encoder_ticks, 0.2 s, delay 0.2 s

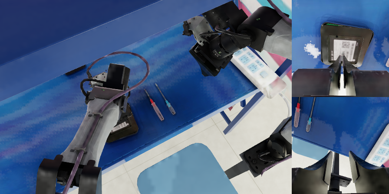R joints 17 83 71 -54 -4 -7, 293 -215 148, 37 18 -91, 42 -91 -1, 39. L joints -37 107 75 -43 -12 -36, 306 96 45, 33 1 -94, 0 -100 -1, 3. Camera 14 144 841, 37 -20 -91, -47 -88 0
2239,2997,2859,1431,2006,1963,39,1623,3269,2907,1557,1912,1642,3

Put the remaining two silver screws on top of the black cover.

2239,2997,2859,1431,2006,1963,40,1623,3270,2902,1566,1910,1640,0
